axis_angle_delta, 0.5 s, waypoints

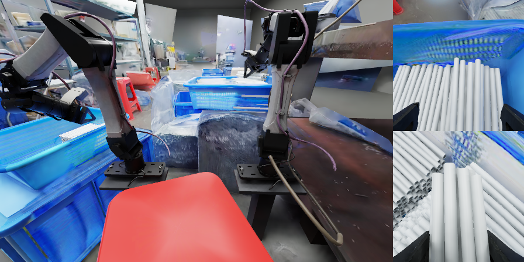R 408 -234 603, 46 32 -83, 60 -80 3, 45. L 162 481 472, 80 -15 -58, -28 -95 -14, 69. Camera -427 -3 704, 89 4 -45, 4 -100 0

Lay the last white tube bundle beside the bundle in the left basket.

right position: -1.0 -0.6 0.9; rotation: -0.01 -0.03 -1.00 23.7; gripper: 0.0
left position: 1.1 -1.6 1.2; rotation: -0.15 -0.36 -0.92 0.9; gripper: 7.0
